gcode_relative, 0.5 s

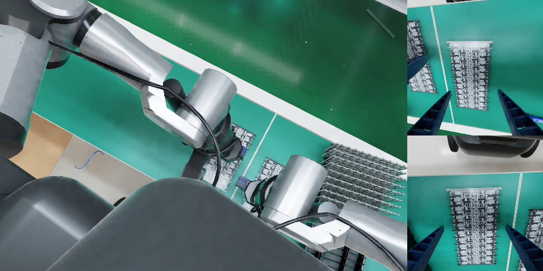R 246 -95 25, 0 0 -100, -9 100 0, 100. L 282 59 56, 2 -18 -98, -11 98 -18, 76. Camera 134 5 880, 18 13 -98, 57 -82 0

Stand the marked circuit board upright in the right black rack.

T1 G91 G1 X0.0 Y0.0 Z0.0 A0.0 B0.0 C0.0 S100.6
T2 G91 G1 X-9.5 Y14.7 Z24.1 A-8.8 B-1.0 C0.7 S62.6
